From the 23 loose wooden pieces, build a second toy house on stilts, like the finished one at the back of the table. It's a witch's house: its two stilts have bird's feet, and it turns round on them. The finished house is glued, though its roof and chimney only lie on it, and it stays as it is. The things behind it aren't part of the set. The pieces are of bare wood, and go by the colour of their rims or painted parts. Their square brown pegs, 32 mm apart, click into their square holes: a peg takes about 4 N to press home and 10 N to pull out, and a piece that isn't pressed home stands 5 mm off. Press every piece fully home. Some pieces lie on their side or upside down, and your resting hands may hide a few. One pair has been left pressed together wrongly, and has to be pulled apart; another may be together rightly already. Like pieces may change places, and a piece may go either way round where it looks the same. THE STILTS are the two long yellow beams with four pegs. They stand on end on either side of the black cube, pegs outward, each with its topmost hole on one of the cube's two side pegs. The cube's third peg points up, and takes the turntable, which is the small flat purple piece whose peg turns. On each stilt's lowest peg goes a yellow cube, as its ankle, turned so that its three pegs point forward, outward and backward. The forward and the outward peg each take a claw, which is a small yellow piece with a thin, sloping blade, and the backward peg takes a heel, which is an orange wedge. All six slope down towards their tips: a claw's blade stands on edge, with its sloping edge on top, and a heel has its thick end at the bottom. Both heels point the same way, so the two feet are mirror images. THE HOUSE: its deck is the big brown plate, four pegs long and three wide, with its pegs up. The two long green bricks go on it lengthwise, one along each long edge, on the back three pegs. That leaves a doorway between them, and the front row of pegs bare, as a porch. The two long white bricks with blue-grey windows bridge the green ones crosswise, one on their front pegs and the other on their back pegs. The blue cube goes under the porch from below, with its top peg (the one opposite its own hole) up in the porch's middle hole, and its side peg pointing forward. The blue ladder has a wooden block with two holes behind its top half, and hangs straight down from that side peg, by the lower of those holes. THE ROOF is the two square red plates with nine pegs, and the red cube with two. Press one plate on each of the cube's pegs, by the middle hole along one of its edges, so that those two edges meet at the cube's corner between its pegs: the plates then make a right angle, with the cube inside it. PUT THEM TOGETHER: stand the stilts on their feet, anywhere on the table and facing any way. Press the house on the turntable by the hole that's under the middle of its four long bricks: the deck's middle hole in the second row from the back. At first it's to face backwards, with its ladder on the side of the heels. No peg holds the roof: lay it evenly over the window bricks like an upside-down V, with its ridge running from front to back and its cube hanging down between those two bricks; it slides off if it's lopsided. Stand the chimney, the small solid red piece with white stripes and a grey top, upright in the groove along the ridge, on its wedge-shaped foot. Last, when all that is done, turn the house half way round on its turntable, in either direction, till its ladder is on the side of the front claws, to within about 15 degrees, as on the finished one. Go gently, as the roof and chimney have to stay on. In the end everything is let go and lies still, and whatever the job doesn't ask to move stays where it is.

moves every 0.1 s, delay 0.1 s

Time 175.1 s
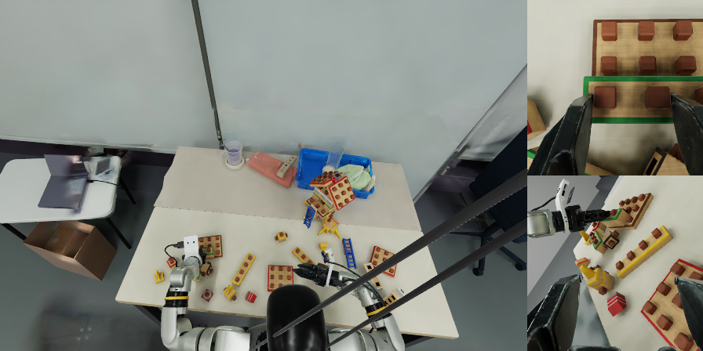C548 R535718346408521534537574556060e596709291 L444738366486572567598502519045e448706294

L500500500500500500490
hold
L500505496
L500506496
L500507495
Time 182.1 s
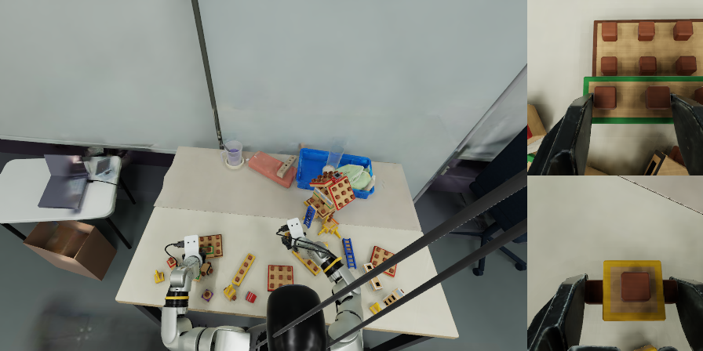C548 R533740387472573563591498542053e573703323 L444737367486572568598502518045e448706294

R520489474498487501490
R514490474498487502490
R513492476498488502490
R514493478499489501490
R509493484499491502490
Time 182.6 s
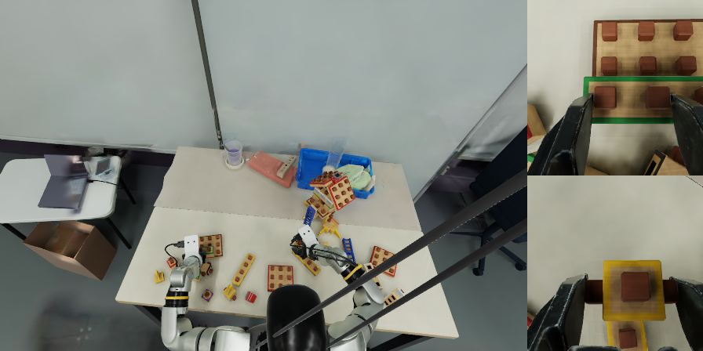C548 R542737375461575554581500559053e587699317 L444737367486572568598502518045e448706294

R509496488500494502490
R508499491500495501490
R509501493501497500490
R507500495501497501490
R505501497
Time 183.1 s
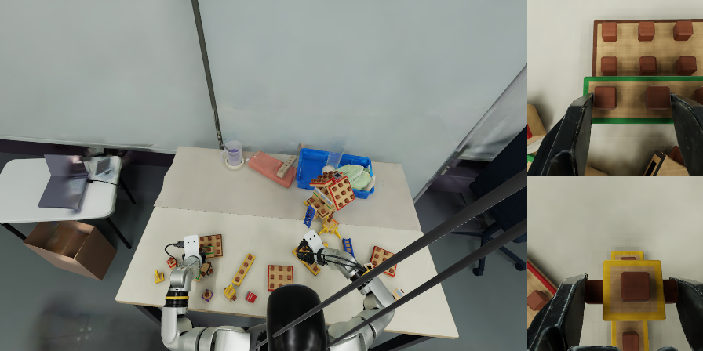C548 R545736370455575549575502567053e592696313 L444737367486572568598502518045e448706294

R504502500
R503505501
R503508501
R503507502
R503504502
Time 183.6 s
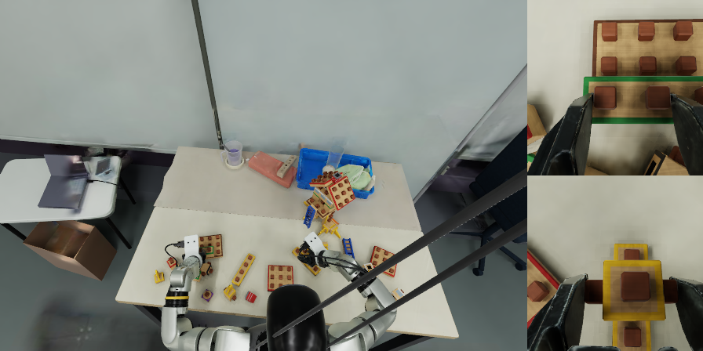C548 R545738369453574548573502568053e593697312 L444737367486572568598502518045e448706294

R504502502
R504501501
R503501502
R503501502
R503500502
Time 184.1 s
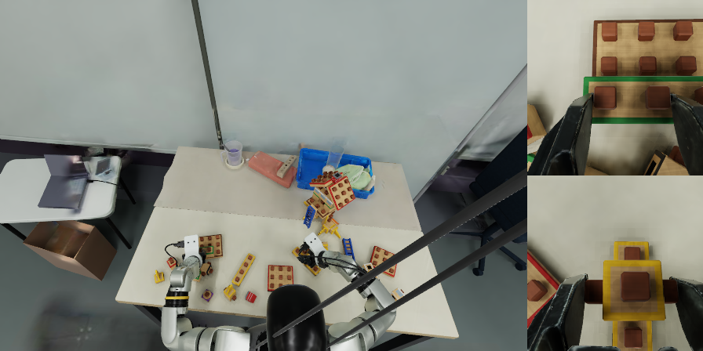C548 R545739369453574548573502568053e593697311 L444737367486572568598502518045e448706294

R502499501
R501498501
hold
hold
hold
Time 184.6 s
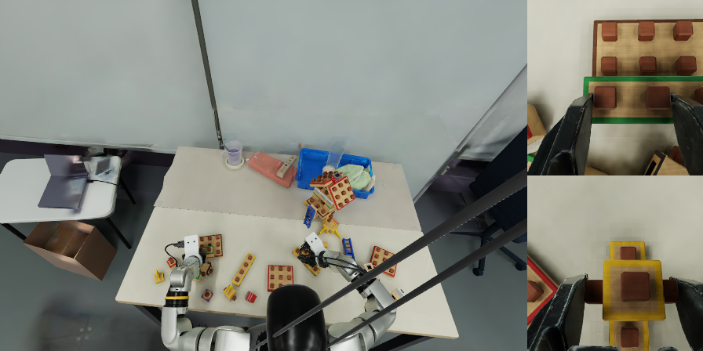C548 R546739369454574549574502567053e592698312 L444737367486572568598502518045e448706294

hold
R496502506
R491503510
R492503512
R494505509499501499490
R495505508
R495504507
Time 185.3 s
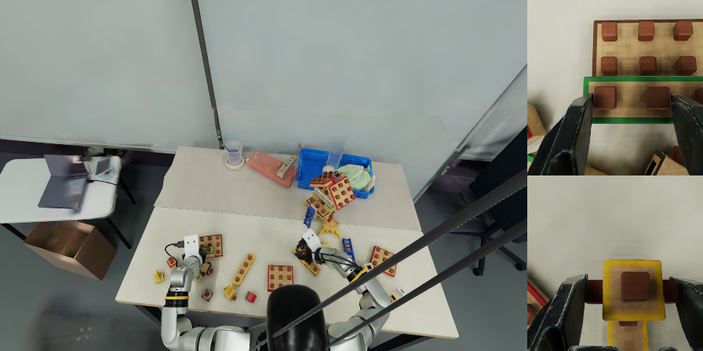C548 R543740373453574549574503567053e590699314 L444737367486572568598502518045e448706294

R496504506
R495504506
R494504506
R496503506
R497502504
